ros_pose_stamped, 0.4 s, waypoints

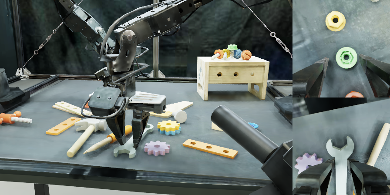R -213 -9 14, 0 0 -100, 21 98 0, 20. L 102 61 20, -17 -47 -86, -94 33 0, 46. Camera -755 -118 270, 95 13 -27, 13 -99 0
right_pose: {position: {x: -0.2126, y: -0.0095, z: 0.0137}, orientation: {x: 0.105, y: 0.994, z: -0.002, w: 0.002}}
right_gripper: {position: 0.0198}
left_pose: {position: {x: 0.1021, y: 0.0612, z: 0.0202}, orientation: {x: 0.559, y: -0.787, z: 0.150, w: 0.213}}
left_gripper: {position: 0.0464}

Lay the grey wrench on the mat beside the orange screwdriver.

right_pose: {position: {x: -0.2109, y: -0.0078, z: 0.0137}, orientation: {x: 0.107, y: 0.994, z: -0.002, w: 0.003}}
right_gripper: {position: 0.0000}
left_pose: {position: {x: 0.0971, y: 0.0587, z: 0.0190}, orientation: {x: 0.555, y: -0.790, z: 0.150, w: 0.214}}
left_gripper: {position: 0.0473}
